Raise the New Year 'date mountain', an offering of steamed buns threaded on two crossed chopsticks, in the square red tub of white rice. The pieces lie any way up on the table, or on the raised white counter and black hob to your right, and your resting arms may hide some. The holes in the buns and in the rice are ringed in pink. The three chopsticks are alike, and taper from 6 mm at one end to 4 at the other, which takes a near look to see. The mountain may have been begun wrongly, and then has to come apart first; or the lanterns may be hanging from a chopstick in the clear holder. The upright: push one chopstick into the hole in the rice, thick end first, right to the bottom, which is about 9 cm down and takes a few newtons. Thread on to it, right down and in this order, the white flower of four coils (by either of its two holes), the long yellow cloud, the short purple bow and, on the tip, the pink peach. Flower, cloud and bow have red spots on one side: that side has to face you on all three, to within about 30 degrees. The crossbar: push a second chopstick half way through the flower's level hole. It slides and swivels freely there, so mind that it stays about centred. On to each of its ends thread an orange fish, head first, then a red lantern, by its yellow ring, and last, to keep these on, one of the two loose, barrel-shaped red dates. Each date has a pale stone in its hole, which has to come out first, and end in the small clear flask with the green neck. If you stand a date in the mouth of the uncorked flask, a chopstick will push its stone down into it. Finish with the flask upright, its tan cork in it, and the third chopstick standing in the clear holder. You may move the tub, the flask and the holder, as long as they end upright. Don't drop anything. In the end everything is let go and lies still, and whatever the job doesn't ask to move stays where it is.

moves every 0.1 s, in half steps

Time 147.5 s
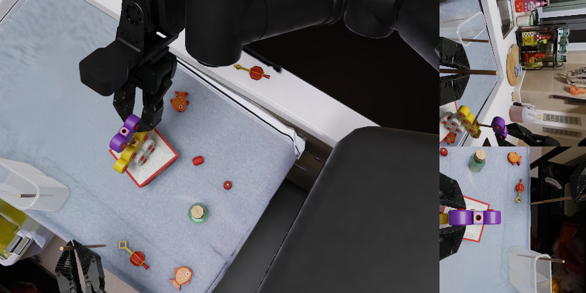C577 R463672298471586458417499555022e559628335 L440669248465517592593501536005e525636132

R500510500
R500514500
R502514499
R500514500
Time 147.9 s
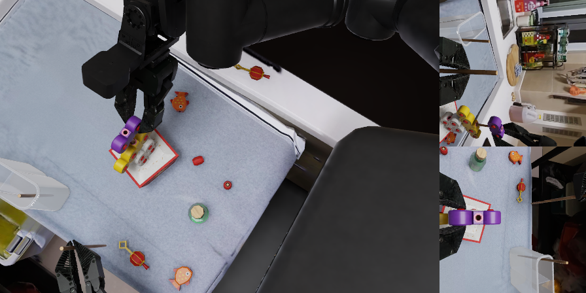C577 R463675298471586458417499555022e560629335 L440669248465517592593501536005e525636132

R500514500
R500512500
R502512499
R500514500
